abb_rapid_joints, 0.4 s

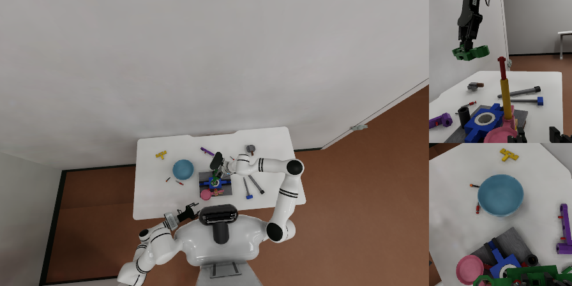R joints 91 62 23 101 105 -49 -163, 320 -21 272, 12 33 -94, 86 -50 -7, 22. L joints 31 -89 120 82 -134 -64 142, 134 120 158, 40 -86 -31, -92 -39 -11, 37. Camera 74 11 1396, 36 -2 -93, -10 -100 -1
T_ROB_R: MoveAbsJ [90.9,62.0,22.7,100.6,104.9,-49.3,-162.6], vmax, fine, tool0;
T_ROB_R: g_MoveTo 22.0;
T_ROB_L: MoveAbsJ [31.5,-89.4,119.7,82.0,-134.4,-64.0,141.6], vmax, fine, tool0;
T_ROB_L: g_MoveTo 37.2;

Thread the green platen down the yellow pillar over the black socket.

T_ROB_R: MoveAbsJ [84.1,60.0,28.6,102.2,109.0,-48.6,-184.1], vmax, fine, tool0;
T_ROB_R: g_MoveTo 0.0;
T_ROB_L: g_MoveTo 38.4;
